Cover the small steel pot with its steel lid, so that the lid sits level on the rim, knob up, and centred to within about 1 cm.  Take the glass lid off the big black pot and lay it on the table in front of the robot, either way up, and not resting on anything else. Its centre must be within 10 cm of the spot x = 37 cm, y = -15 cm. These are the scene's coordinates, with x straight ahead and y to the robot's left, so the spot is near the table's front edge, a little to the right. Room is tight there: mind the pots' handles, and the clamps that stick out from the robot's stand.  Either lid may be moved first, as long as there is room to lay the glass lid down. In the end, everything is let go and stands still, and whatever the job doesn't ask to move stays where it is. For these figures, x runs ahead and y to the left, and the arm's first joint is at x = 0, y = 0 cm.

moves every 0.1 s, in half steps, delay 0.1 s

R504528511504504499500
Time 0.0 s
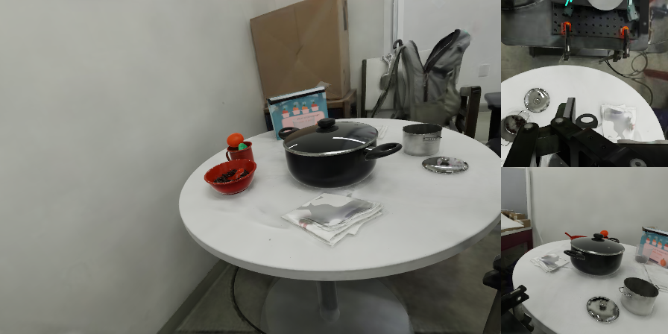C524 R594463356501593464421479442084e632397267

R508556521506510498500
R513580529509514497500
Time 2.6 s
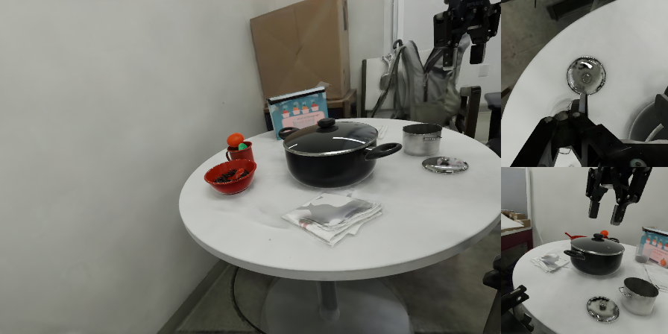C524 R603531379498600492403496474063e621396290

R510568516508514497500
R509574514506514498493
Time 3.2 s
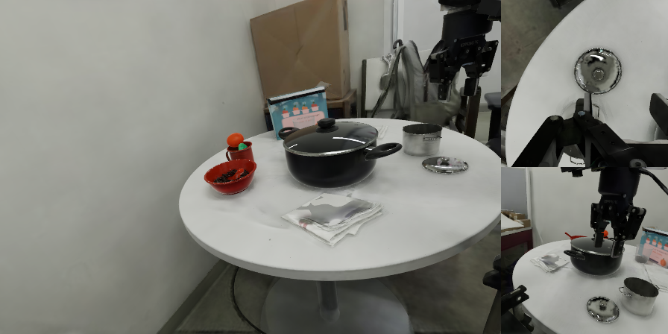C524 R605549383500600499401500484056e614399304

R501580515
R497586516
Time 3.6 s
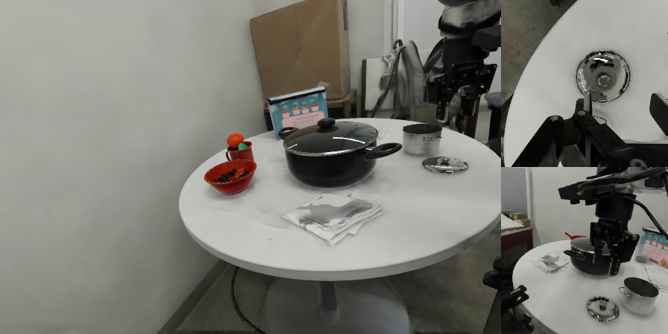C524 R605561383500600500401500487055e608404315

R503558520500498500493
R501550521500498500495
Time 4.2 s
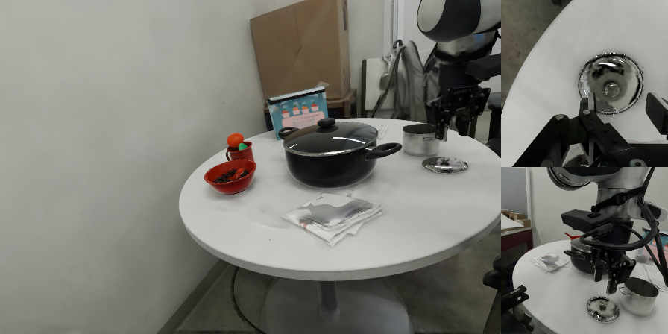C524 R606570384501600500401501487049e606410324

R499522513
R499522513
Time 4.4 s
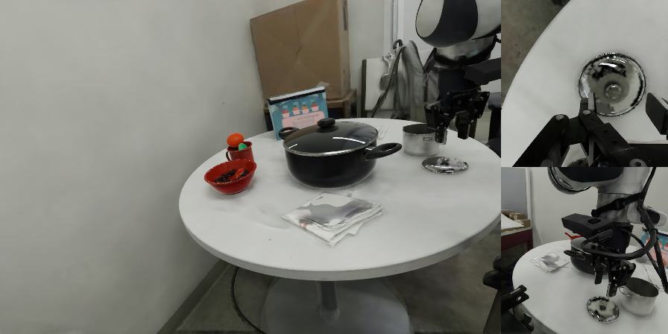C524 R606571385501600500401501487049e605411325

R497522514
R496516512
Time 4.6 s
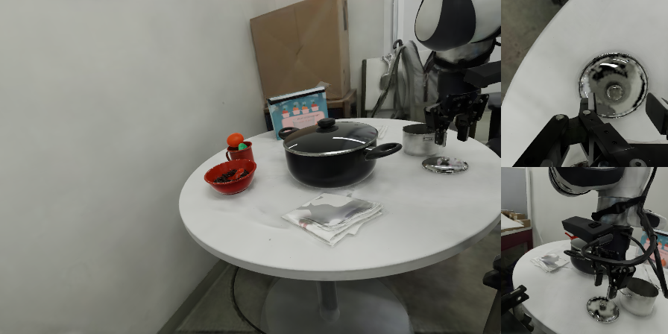C524 R606573385501600500401501487049e605412327

R498510511
R497506510
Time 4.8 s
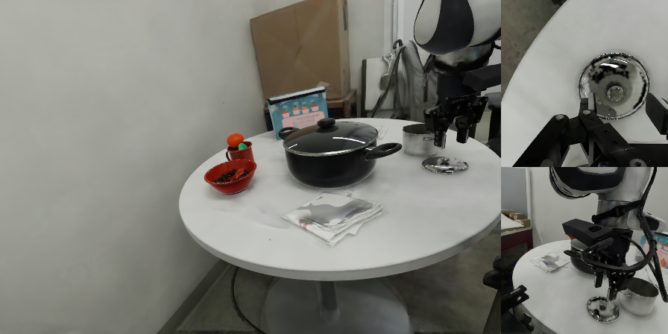C524 R606574385501600499401501487049e605413328

R497502510
R496500508
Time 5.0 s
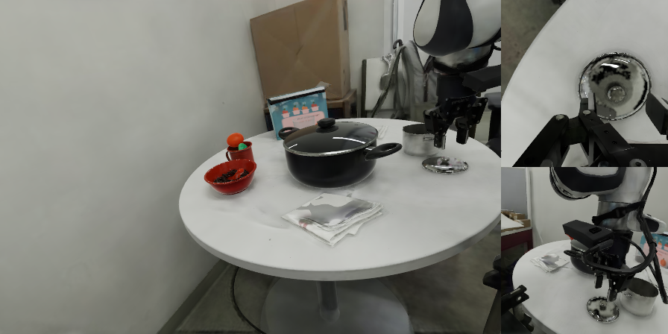C524 R606574385501600499401501487049e605413328

R496500508
R496500508
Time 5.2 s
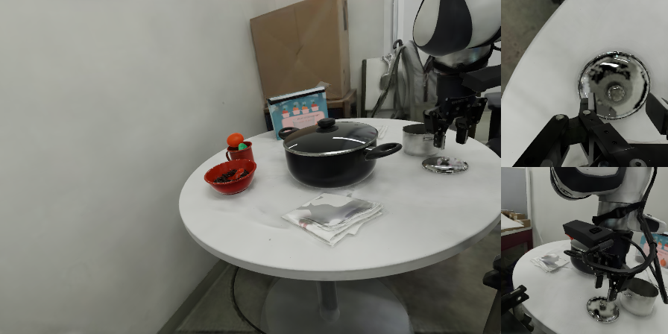C524 R606574386501600500401501487049e605413328

R500502504
hold
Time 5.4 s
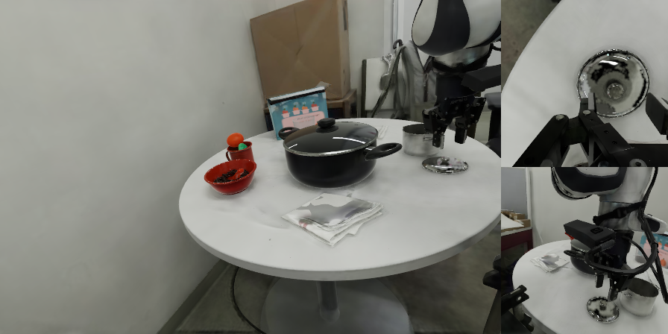C524 R606574386500600500401500487049e605413328

hold
hold
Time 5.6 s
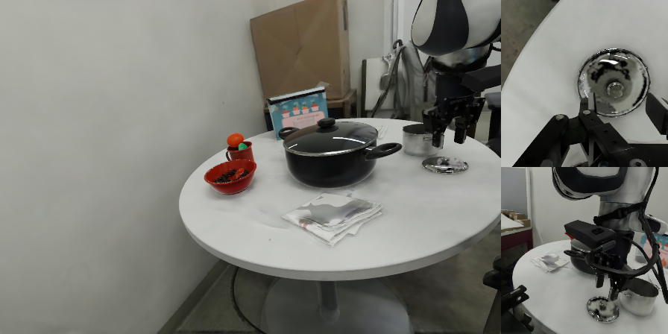C524 R606574386500600500401500486049e606414328

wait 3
R498516501500500500493
R498530501500500500493
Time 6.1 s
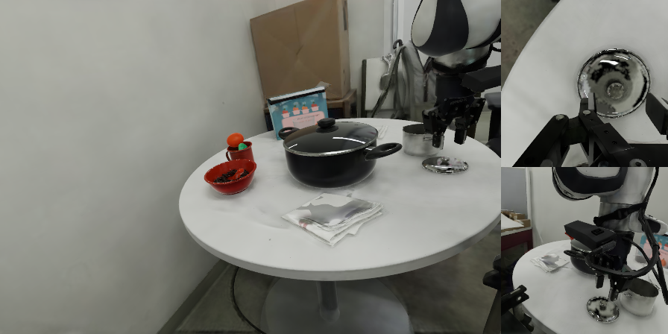C524 R606575386500600500401500486044e606414329

R499540503
R501542502
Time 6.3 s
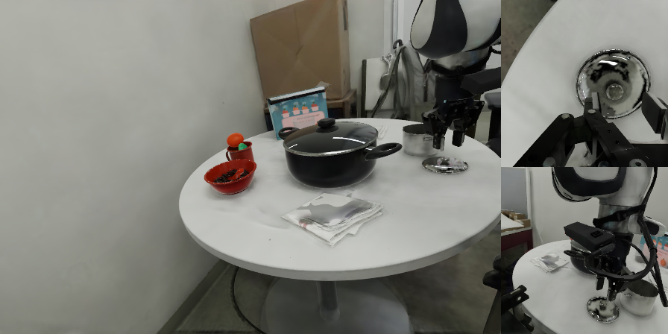C524 R605577386500600500401500486042e605415330

R501538504
R501530504
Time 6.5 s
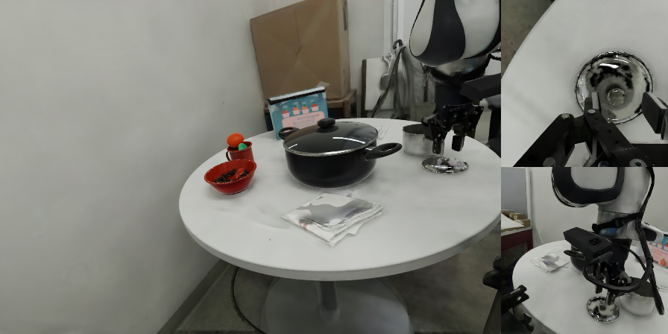C524 R606580386500600500401500487042e605418333

R500524504
R500520504
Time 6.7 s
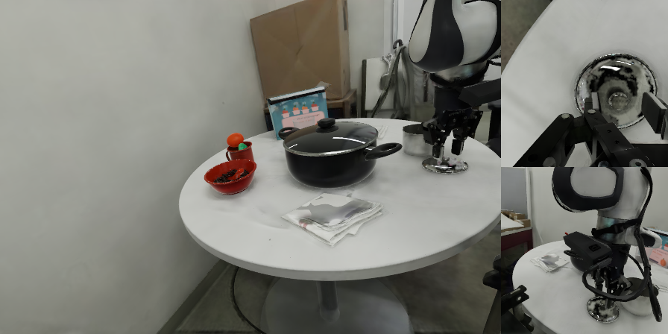C524 R606582386500600500401500487042e605419334

R500520504
R501520504
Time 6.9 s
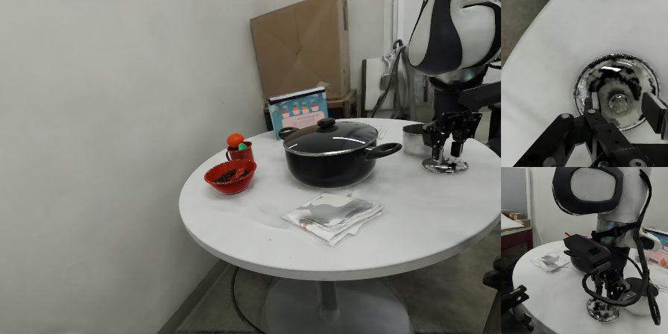C524 R605583386500600500401500487042e605420336

R501516502
R501510502
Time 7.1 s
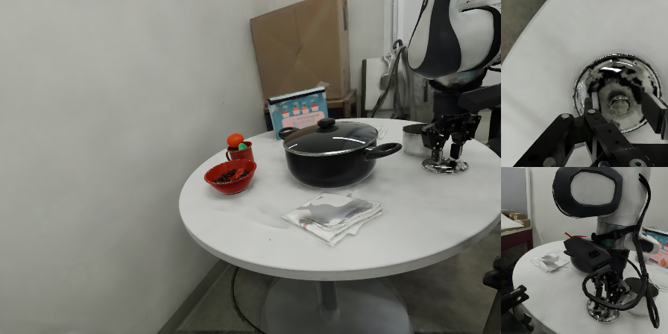C524 R606584386500600500401500487042e605421337

R501504502
hold
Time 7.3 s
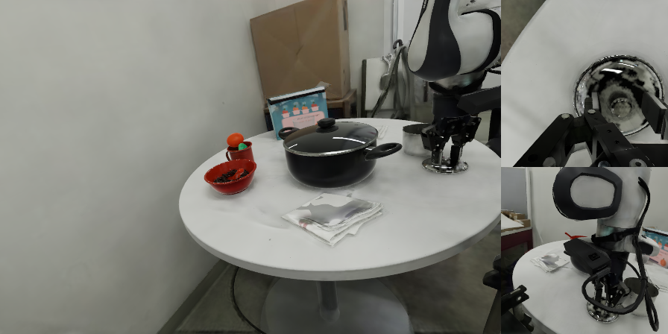C524 R606585386500600500401500487042e605421337

hold
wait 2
R500498500500500500460
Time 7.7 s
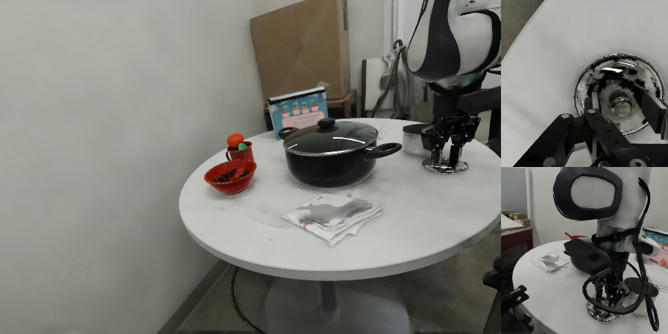C524 R606585387500600500401500486040e605421337

R500496500500500500460
R500498500500500500462
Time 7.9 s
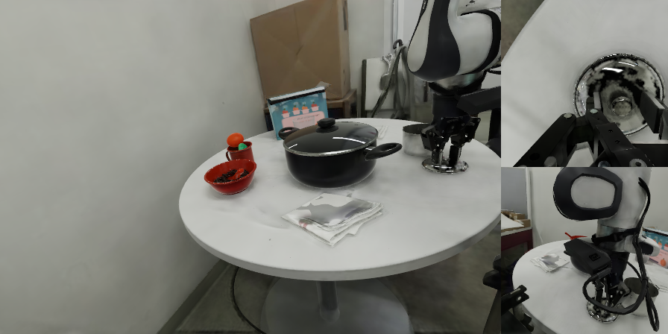C524 R606585387500600500401500487030e605421337

R499500496498500501471
R499488479498500501480
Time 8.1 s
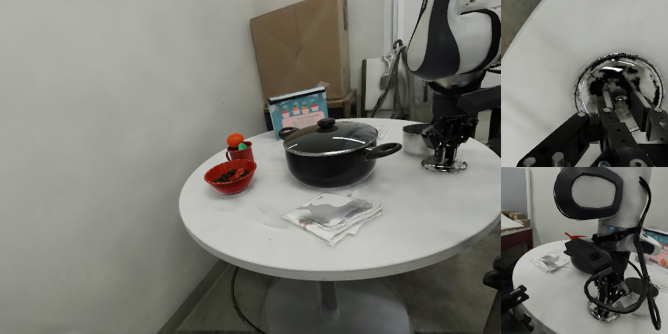C524 R606584387500600501401500487019e605421337

R498478465498500501482
R495452453498500501482
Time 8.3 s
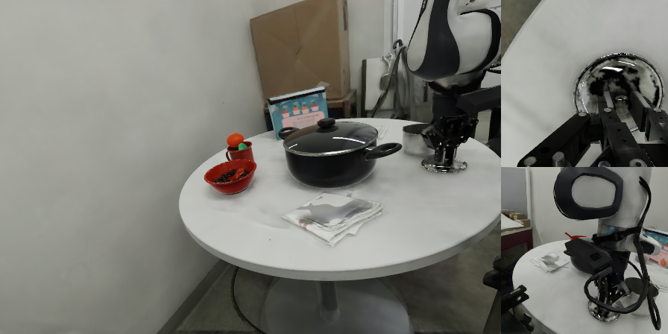C524 R606584386500600500401500487019e605421337

R496426442498500501482
R494384455
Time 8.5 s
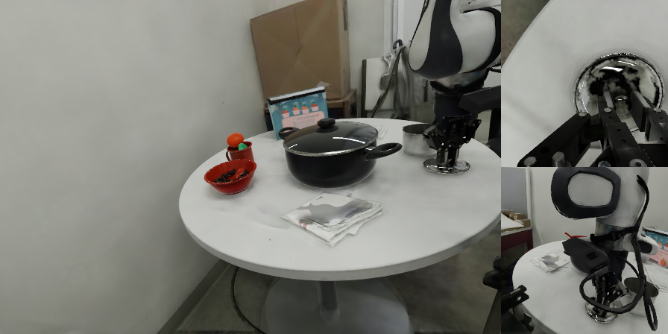C524 R606583384500600500401500486019e605419334

R496354465
R495338491
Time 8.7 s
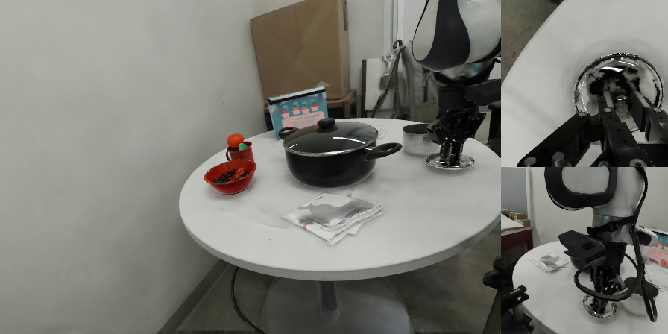C524 R606576383501600500401501486019e605414328

R493338509
R495376532
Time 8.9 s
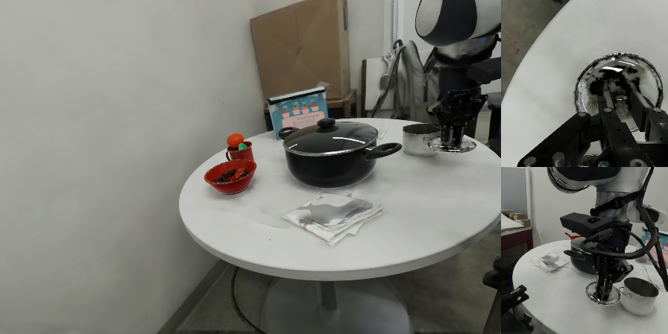C524 R605564386500600501401501485019e607408320

R501416549
R504452563
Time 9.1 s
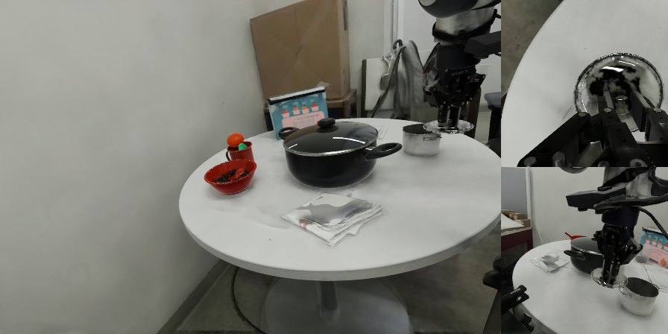C524 R605556389499600502401499486019e608404315

R507480576
R509496584496500495490
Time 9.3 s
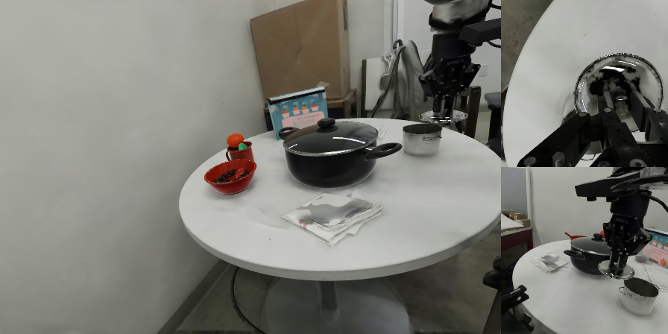C524 R605553394498600502401498486019e609404314

R512508585494500496490
R511512566494500496490
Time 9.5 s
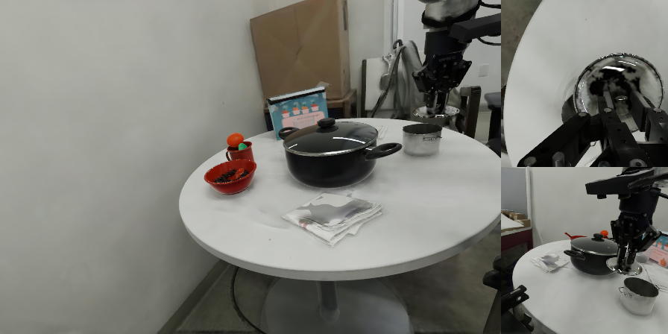C524 R605552401499600502401499486019e608406317

R509514559494500496490
R503512550
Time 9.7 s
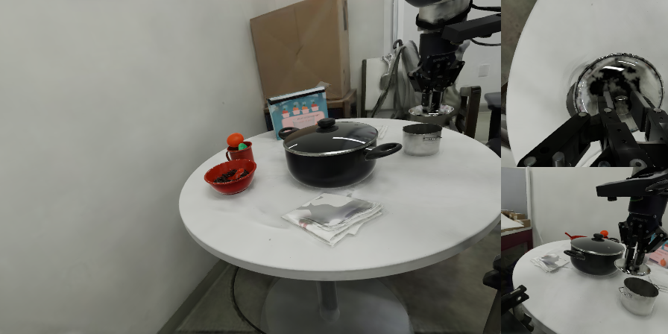C524 R606553405500600502401500486019e607408320

R501508544
R502504540
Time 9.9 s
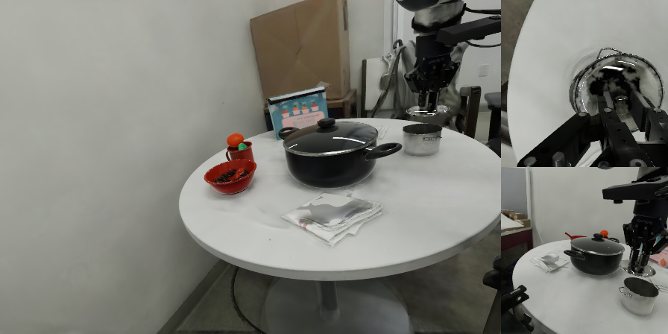C524 R606554409500600502401500486019e606409322

R502504533
R501502527
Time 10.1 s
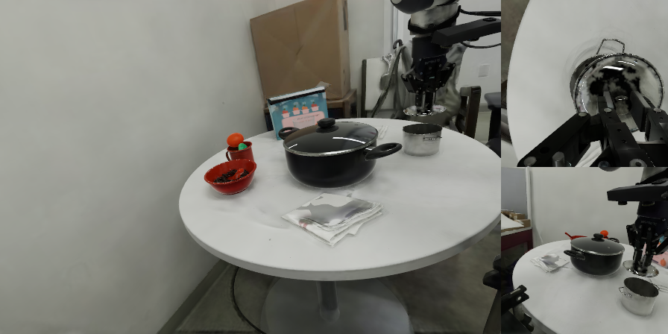C524 R606554411500600502401501486019e606410324

R500502523
R501502521
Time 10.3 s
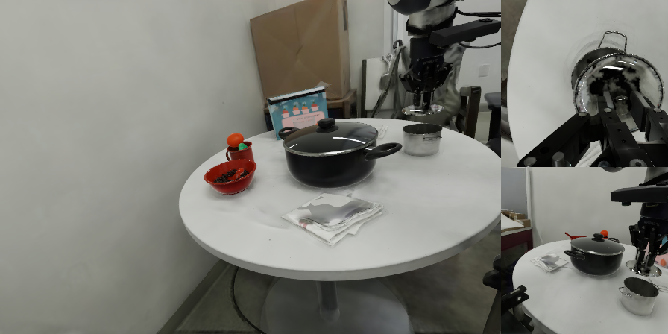C524 R606554414500600501401501486019e605411326

R501502521
R501502519
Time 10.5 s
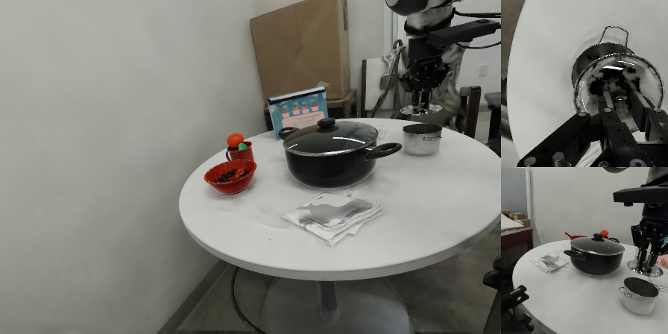C524 R606554415500600501401501486019e605412326

R500502513
R500500506
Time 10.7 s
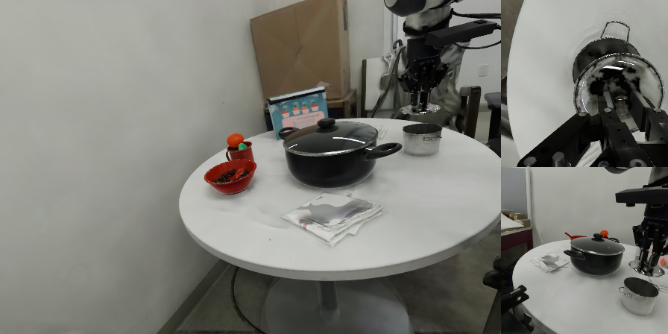C524 R606554416500600501401501486019e605412327

hold
hold
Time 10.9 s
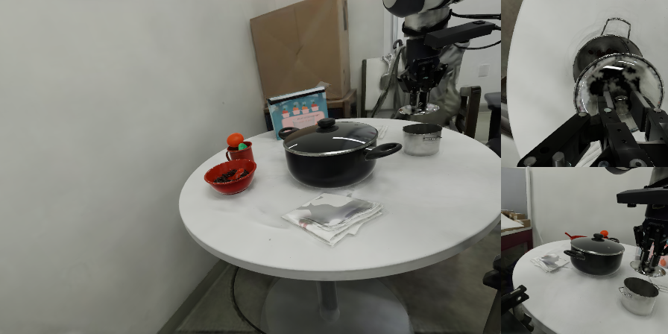C524 R606555416500600501401501486019e605413327

hold
hold
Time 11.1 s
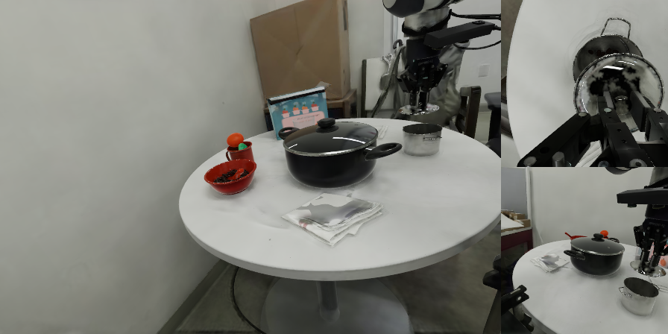C524 R606555416500600501401500486019e605413327

hold
hold
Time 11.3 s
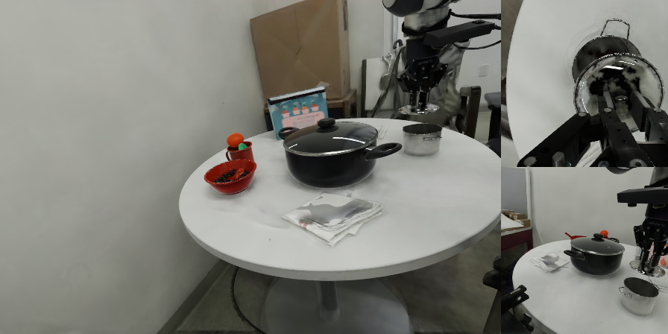C524 R606554416500600500401500486019e605413327

hold
hold
